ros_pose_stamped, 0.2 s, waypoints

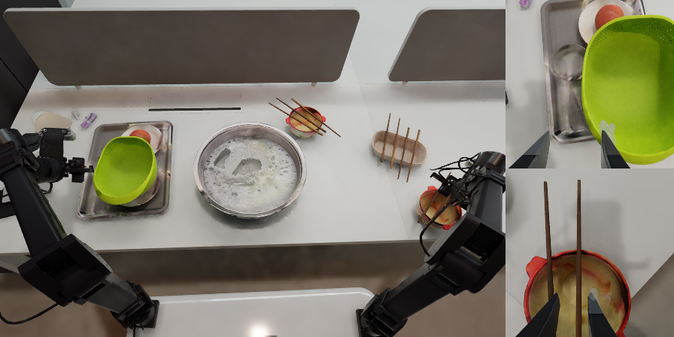R 338 -568 119, 33 -30 -89, -67 -74 0, 26. L 316 499 227, 57 0 -82, 1 -100 0, 43. Camera -97 24 915, 54 1 -84, 4 -100 2
right_pose: {position: {x: 0.3383, y: -0.5676, z: 0.1186}, orientation: {x: 0.909, y: -0.348, z: 0.215, w: 0.082}}
right_gripper: {position: 0.0256}
left_pose: {position: {x: 0.3158, y: 0.4989, z: 0.2268}, orientation: {x: -0.955, y: -0.003, z: -0.297, w: 0.001}}
left_gripper: {position: 0.0431}

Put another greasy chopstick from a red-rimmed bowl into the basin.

right_pose: {position: {x: 0.3388, y: -0.5705, z: 0.1087}, orientation: {x: 0.910, y: -0.347, z: 0.213, w: 0.078}}
right_gripper: {position: 0.0255}
left_pose: {position: {x: 0.3160, y: 0.4990, z: 0.2267}, orientation: {x: -0.955, y: -0.003, z: -0.297, w: 0.001}}
left_gripper: {position: 0.0438}
